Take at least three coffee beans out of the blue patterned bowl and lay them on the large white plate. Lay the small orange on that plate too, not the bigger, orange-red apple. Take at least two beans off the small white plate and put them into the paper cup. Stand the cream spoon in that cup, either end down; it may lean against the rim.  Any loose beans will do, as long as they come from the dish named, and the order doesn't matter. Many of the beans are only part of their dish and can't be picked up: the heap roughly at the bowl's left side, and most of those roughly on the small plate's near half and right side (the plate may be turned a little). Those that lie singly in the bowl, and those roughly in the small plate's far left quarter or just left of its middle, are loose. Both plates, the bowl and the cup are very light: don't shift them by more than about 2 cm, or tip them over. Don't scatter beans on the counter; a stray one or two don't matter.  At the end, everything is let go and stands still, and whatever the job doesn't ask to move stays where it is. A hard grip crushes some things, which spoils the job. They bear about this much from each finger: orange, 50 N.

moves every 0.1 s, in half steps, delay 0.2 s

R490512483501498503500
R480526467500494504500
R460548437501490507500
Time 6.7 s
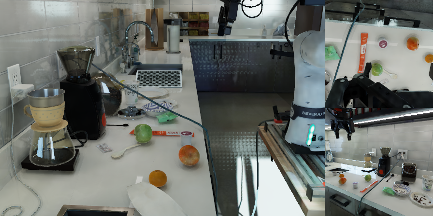C517 R551526540482598487505488401088e680470527

R447566411502488510500
R433582390501484512500
R427592378501484513500
R423598372501484513500
R423600372502484514500
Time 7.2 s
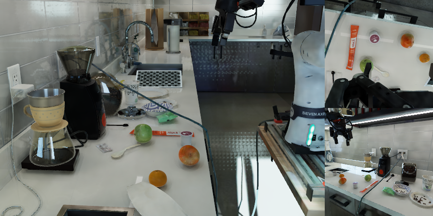C517 R542537525478596486515489402088e676467529

R421600371502482514500
R419600371502482514500
R417600370501482513500
R417600370501482512500
R415602371501482512500
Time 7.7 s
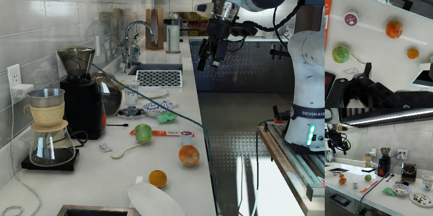C517 R529555501469594485528494404088e659458531

R412602367501482512500
R406604367500482511500
R404608366500482511500
R408614381499486508500
R412618396499488508500
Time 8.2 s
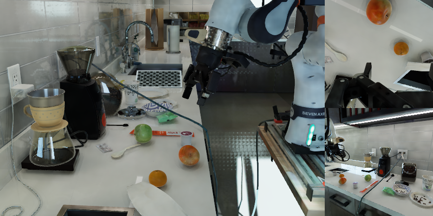C517 R516573479463591482540498408088e630453524

R421620422499492506500
R425620441
R437608459
R444592469
R458558475
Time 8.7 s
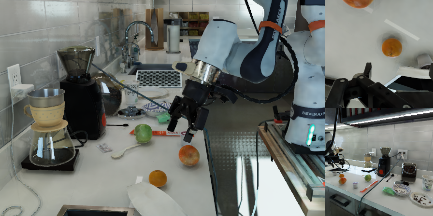C517 R506594466462590480545500411088e601458515

R468528484
R476506490
R481492494
R485490495
R488490497
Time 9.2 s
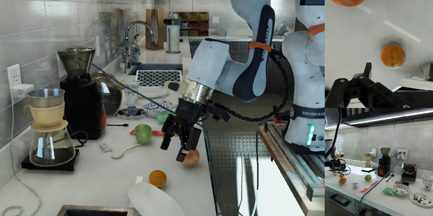C517 R502602463462590480545500411088e590463509

R492494499
R494496499
hold
hold
hold
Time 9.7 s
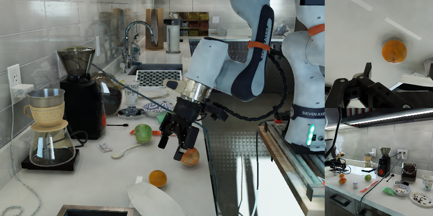C517 R501601463461590480545500411088e590463509

R495520496
R488538493
R480558487
R472574483
R470572484
R470566484
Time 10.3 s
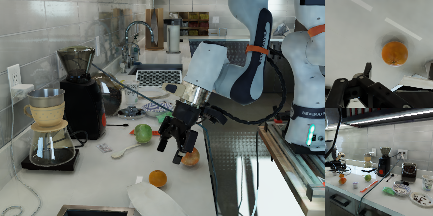C517 R500606462461590480546500411088e587466507

R471556487
R473548488
R480532491
R485520494
R491510496
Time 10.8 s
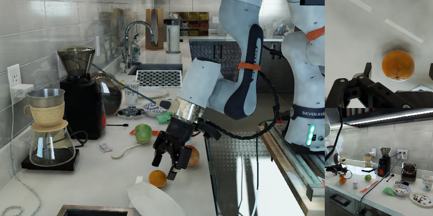C517 R496616460461590480546500411088e579473502

R495504498
hold
hold
hold
R500502500498502499460
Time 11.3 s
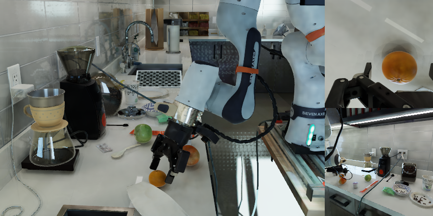C517 R495617459461590480546500411088e578475501

R500502500500500500460
R500500500500500500460
R500500500500500500460
R500500500500498500460
R501500498500498500460
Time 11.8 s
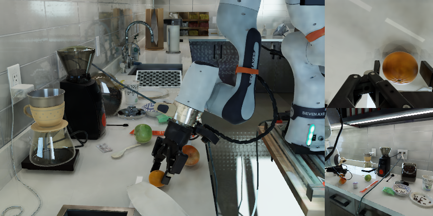C517 R495617459461590480544500410055e578475501

R500500500501498498460
R500500500501498498460
R500500500501498498460
hold
hold
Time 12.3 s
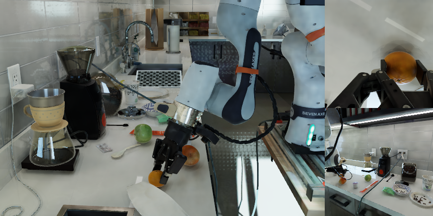C517 R495617459460590480545500411047e578475501

hold
hold
R505478504
R508456506
R517414512
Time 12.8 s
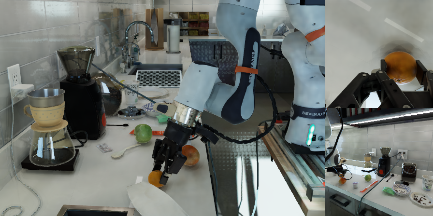C517 R494617459461590480545499411047e578474503

R523372517
R534340541
R545322568
R549336613502510501490
R549360648504522502490
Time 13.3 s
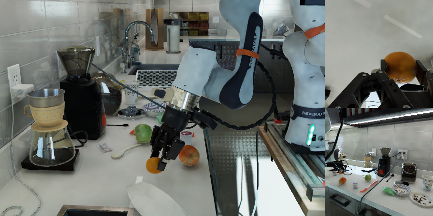C517 R493600460462590479545498411047e587466510

R545404675504528500490
R542438682504530500490
R537460684504530502490
R529472683502530501490
R523476685502530501490
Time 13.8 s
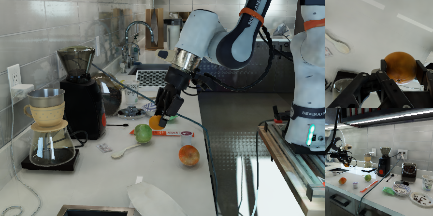C517 R495582489459590485531499405047e605455521

R518474683502532501490
R517472680502532501490
R516472677500532500490
R514472677499530502490
R512474676499530502490
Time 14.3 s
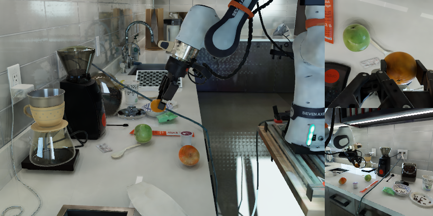C517 R495580523458590495512500401047e611453526

R509474674499530502490
R503474672497532501490
R495476670497532501490
R491478671497532501490
R485486673497530501490
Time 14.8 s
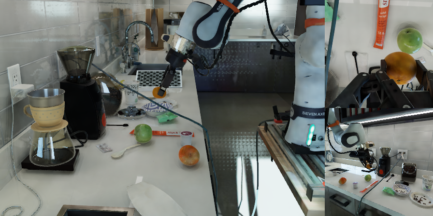C517 R496576557457590504492500400047e612453530

R482492676497530501490
R477498678498530499490
R474500679500532500490
R471502680500532500490
R469504681500532500490
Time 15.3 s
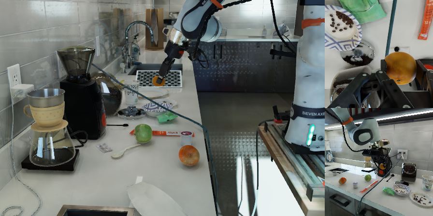C517 R495573589458590511474500404047e607455536

R469506681498532499490
R466506682498532499490
R465506684500534500490
R462506686500534500490
R460508686499536502490
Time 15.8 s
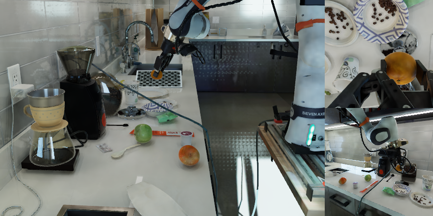C517 R493573621462591518457500410047e596461545

R457508687499536502490
R456510688499536502490
R456510688500536500490
R455510681500534500490
R454508674502534501490
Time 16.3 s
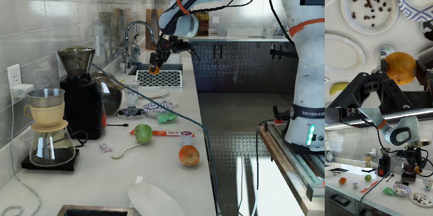C517 R490574654466591525441500420047e584472557

R455508646502528501490
R458506621502524501490
R464504578502516501490
R469498545504512502490
R474494524504508502490
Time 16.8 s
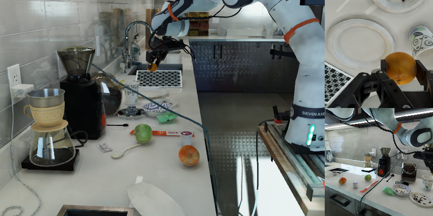C517 R486576678471591528430500429047e576486568

R482492512501508503490
R486490507502506501490
R490492507502506501490
R493494506
R495498502
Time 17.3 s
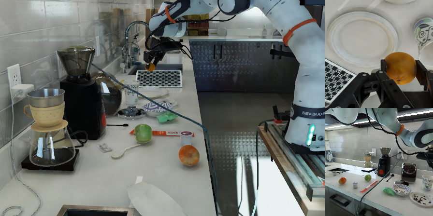C517 R484576681470591529428499430047e574490571

R496500498
hold
hold
hold
hold
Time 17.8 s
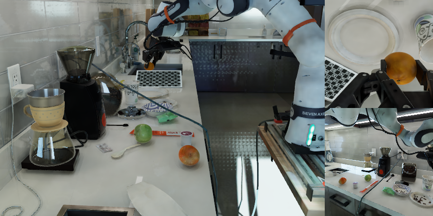C517 R483575681471591531427500431047e573491570

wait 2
R507514518503502503490
R514526537508504508490
R528550576514508513490
R539570605521510516490
R548592628526512520490
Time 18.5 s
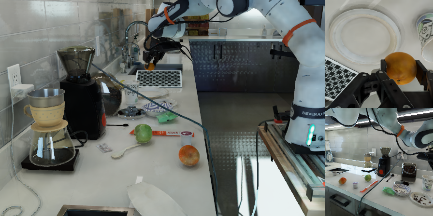C517 R484577685470589533425499434047e573494572

R548602639529512524490
R533600624527510523490
R518594608526508520490
R499582582518504514490
R484572565513500510490
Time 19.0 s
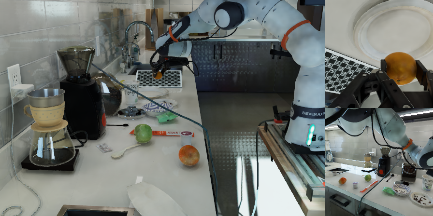C517 R495596706465580549419500442047e573507581

R476562550509496508490
R474556545508496508490
R478548534506498507490
R484542526504498506490
R489536519504500506490
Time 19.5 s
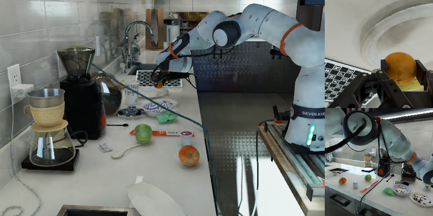C517 R494609714464577552419501442047e574524587

R493530516502500505490
R494518515
R496506514
R499500513502500505521
R501496512500500504521
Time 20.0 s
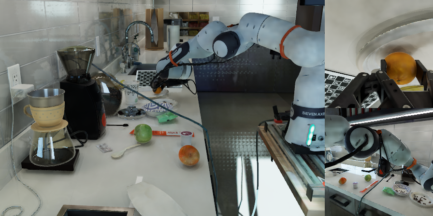C517 R492616714463576553419501441047e574533588

R502496510500500504521
R502496510500500504513
R501500507
R503502503
hold
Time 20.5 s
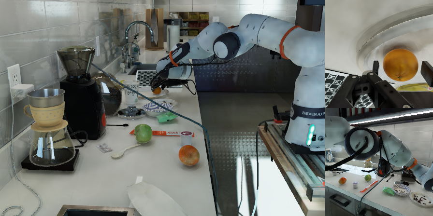C517 R492615716461576553418499442067e575534589

hold
hold
hold
hold
hold
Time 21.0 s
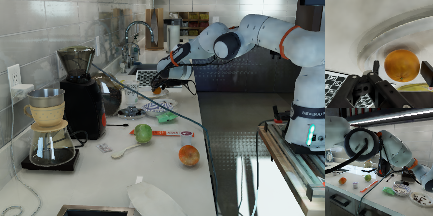C517 R492615716461576553419499442067e575534590

hold
hold
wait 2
R507484490
R515466480
R523442468497496497500
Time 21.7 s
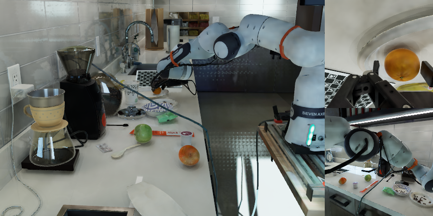C517 R492615716461575553419499441067e575532589

R531422455492492492500
R538392438485480480500
R545370423477470472500
R541380382471458461495
R537396346467452457495
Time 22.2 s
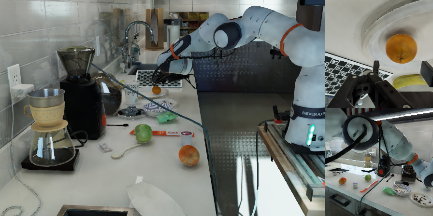C517 R494603714461576551424505435067e576520587

R526434312466450454489
R517466291467450455493
R512486284469452456488
R511494286471454457493
R514492294473454457488
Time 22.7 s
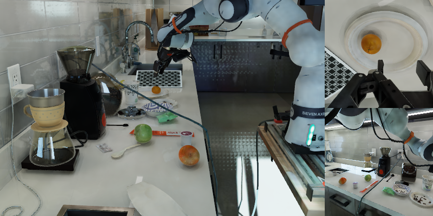C517 R493589689470592527450509414054e578497580

R518486300475454458493
R520482316476456461489
R520480330478460462494
R522480361481468470493
R523482388485476474500
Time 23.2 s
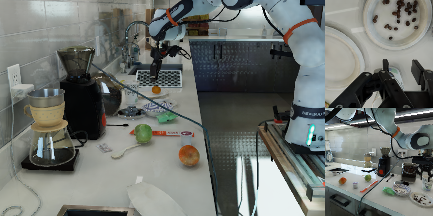C517 R489589655489599507481505402036e576487570

R527486429490486483500
R531488459494494489500
R531488479496498494500
R532488486495502496500
R530486487495502496500
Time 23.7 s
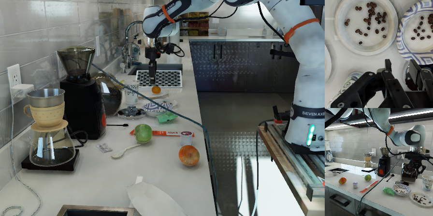C517 R488589642498600502493501400034e575485566

R530486487495504496500
R525486489
R518488493
R511494496
R503500497
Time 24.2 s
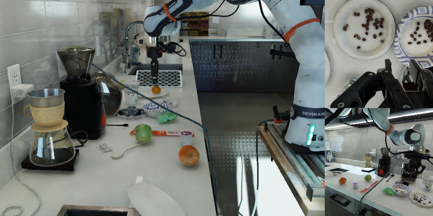C517 R491587641500600500493500400034e576483565

R498504499
R496504500
R493504501
R493502501
R493502501
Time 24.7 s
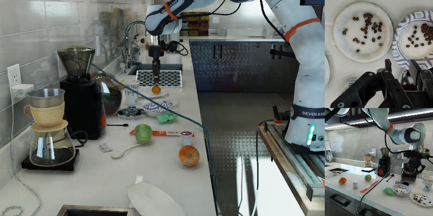C517 R493587640500600499492499400034e577482564

R493502501
R493502501
R493502501
R494502504
R494502504
R494502504
R494502504
R496502505
R496502505
R496502505
R496502505
R497502503
hold
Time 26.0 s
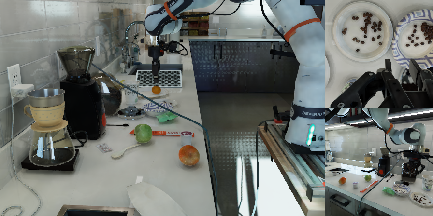C517 R492587640500600499492499400034e576482564

hold
hold
hold
R496510485500518500487
R491522472500536500487
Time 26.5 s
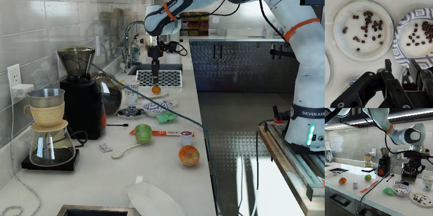C517 R492587641500600499492499400034e576483564

R488534458500554500489
R487544446501564498500
R491548441501570498500
R493548440501574498500
R498548445500576500500
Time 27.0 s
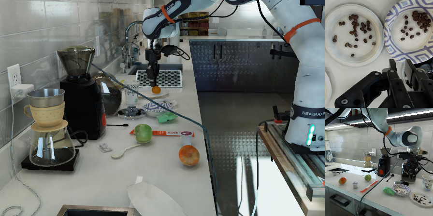C517 R488592635500600499462499408021e573484562

R502548446500576500500
R508548451500574500500
R512550453501574498500
R520556454501552498500
R524562456501530498500
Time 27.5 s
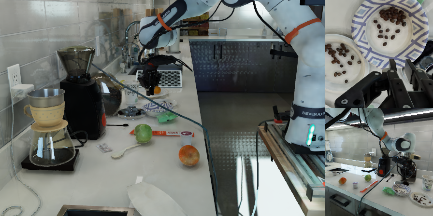C517 R485601626499600500424499436021e570485557

R530564461500514500500
R536562468498508499500
R532542477
R525522483
R517506486
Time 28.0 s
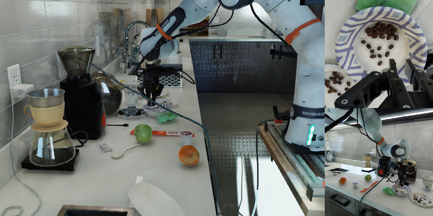C517 R487612621500600500416500446021e567486555

R513498486
R512498488
R510494487
R507492488
R504492491
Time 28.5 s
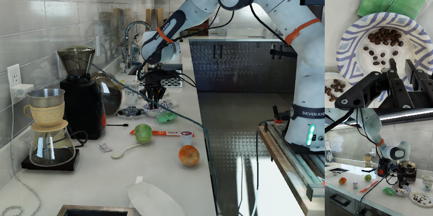C517 R489614620500600500415500447021e567486555

R501494494
hold
hold
hold
R500504504
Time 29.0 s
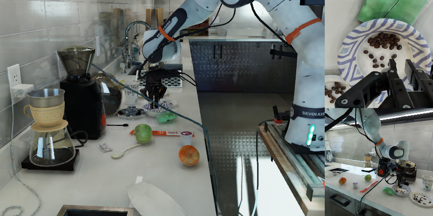C517 R490612618500600500415500447021e568485554

R498502504
R498502504
R498502504
R498502504
R498502504
R498502504
R498502504
R498502504
R498502504
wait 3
R497508503
R497514503
R498516504
R498520504
R498522504
R497520503
R497520503
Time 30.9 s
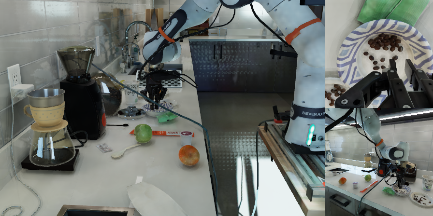C517 R490615618500600500415500447021e568486555

R496522505
R496520505
R496520505
R494520504
R494518504
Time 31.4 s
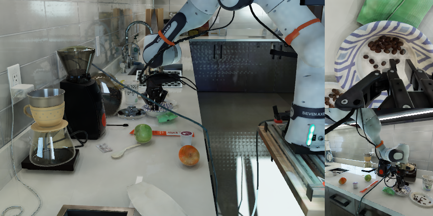C517 R490618618500600500415500447021e567487555

R492518503
R494518504
R494518504
R494520504
R494522504
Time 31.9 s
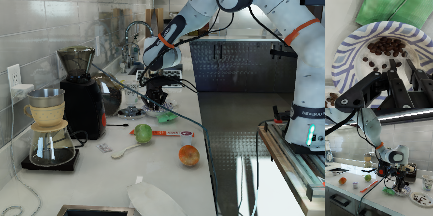C517 R490620618500600500415500447021e566488556

R494526504
R500500500
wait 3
R500504500500500500480
R500506500500500500480
R500506500500500500482
R501506498500500500491
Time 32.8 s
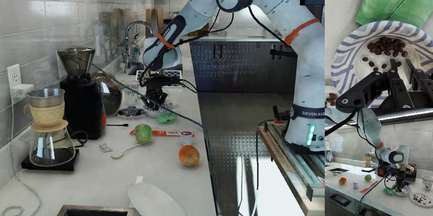C517 R490620619500600500415500447009e566489556

R501506498500500500491
R501506498500500500491
R501506498
R501506498
R503506499
R503506499
R503506499
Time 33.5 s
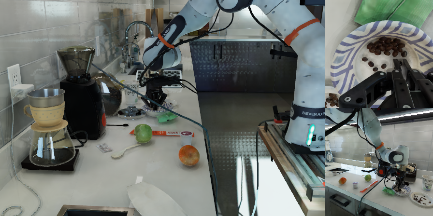C517 R490620619500600500415500447009e566488556

R503506499
R503482499
R503458499
R501412507
R502368514
R501358562508482501491
R503366606518466504491
